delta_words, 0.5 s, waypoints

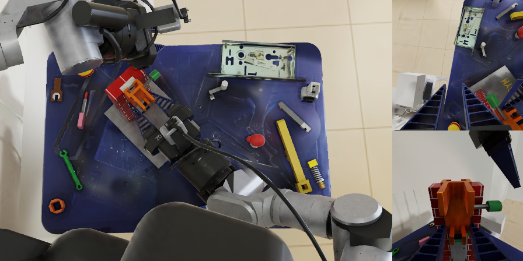R -120 993 252, -71 -1 71, 71 1 71, 38. L -74 932 363, 46 84 29, 23 20 -95, 29. Camera 1166, 0 98 18, 100 0 0

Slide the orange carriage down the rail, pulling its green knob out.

R right 0 tipaway 0 close 38 L left 4 up 6 near 32 tipnear 18 ccw 18 tipleft 22 open 1
